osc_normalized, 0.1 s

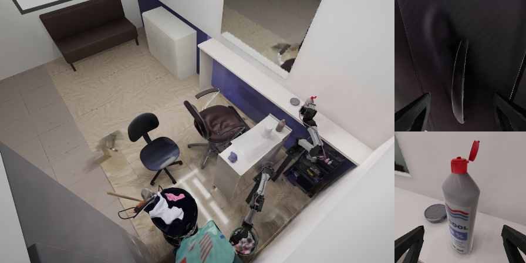R 161 -434 613, 43 -89 -15, -90 -43 -1, 89. L -231 841 94, 2 93 -36, 4 35 93, 70. Camera -263 1209 2139, 45 -35 -82, -61 -79 0

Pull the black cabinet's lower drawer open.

[0.000, 0.000, 0.000, 0.000, 0.000, 0.000, -0.99, -0.002, 0.002, -0.003, 0.000, 0.000, 0.000, -0.57]
